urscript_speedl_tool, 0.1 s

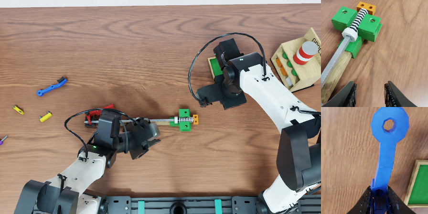R 176 811 313, 0 100 8, -27 -8 96, 14. L -49 844 196, 76 58 28, 36 -3 -93, 25. Camera 905, -3 94 33, 100 4 0

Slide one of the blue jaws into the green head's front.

speedl(in_tool([0.056, -0.012, 0.080, 0.10, 0.08, -0.05]), a=5) # right
rq_move(255) # right
speedl(in_tool([0.000, 0.000, 0.000, 0.00, 0.00, 0.00]), a=5) # left
rq_move(185) # left
